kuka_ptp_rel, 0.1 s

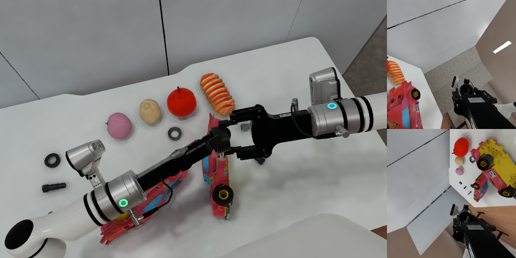R joints 12 91 -93 -82 121 76 44, 316 -70 282, 18 97 -19, -71 -1 -71, 46. L joints -12 -114 105 65 -134 -69 53, 318 -37 279, 24 -96 13, -50 -1 87, 57. Camera 122 48 748, 43 -12 -89, -28 -96 0

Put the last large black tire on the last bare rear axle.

R: GRIP(0.7)
L: PTP_REL {A1 -0.30, A2 0.54, A3 0.61, A4 -0.24, A5 -1.04, A6 0.23, A7 0.51}
L: GRIP(57.9)
